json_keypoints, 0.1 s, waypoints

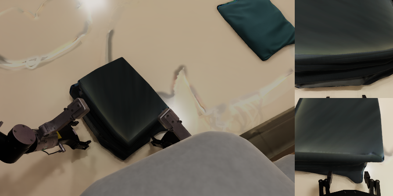R 236 -108 50, 68 21 -71, 29 -96 0, 70. L 351 130 46, 6 -47 -88, -99 -14 1, 71. Camera 107 14 908, 28 -14 -95, -46 -89 0
{"right": {"points": [155.0, -132.8, 135.1, 223.3, -64.9, 50.4, 249.5, -151.2, 50.4]}, "left": {"points": [343.9, 186.6, 151.6, 305.9, 123.9, 46.4, 395.7, 136.5, 45.5]}}

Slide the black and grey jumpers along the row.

{"right": {"points": [153.8, -117.4, 133.1, 223.7, -52.7, 47.3, 245.6, -140.4, 46.7]}, "left": {"points": [352.6, 182.9, 165.7, 315.4, 127.2, 56.3, 405.1, 139.8, 56.9]}}
